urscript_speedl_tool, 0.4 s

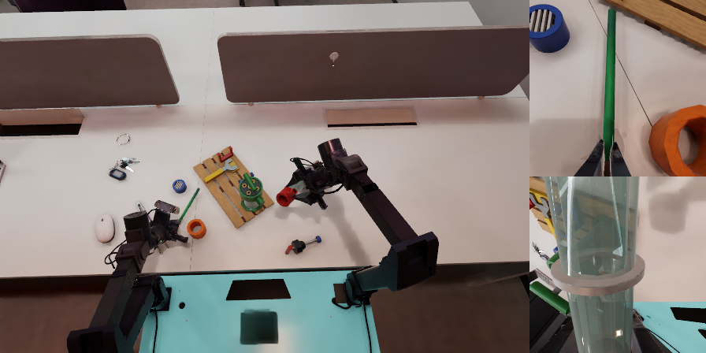R 73 803 387, -67 74 6, 51 51 -69, 35. L -302 934 335, 29 72 63, 92 -4 -39, 6. Camera 968, -1 88 48, 100 1 0

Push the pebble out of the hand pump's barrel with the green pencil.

speedl(in_tool([0.000, 0.000, 0.000, 0.00, 0.00, 0.00]), a=5) # right
rq_move(255) # right
speedl(in_tool([-0.031, -0.002, 0.032, 0.00, 0.00, 0.01]), a=5) # left
rq_move(255) # left
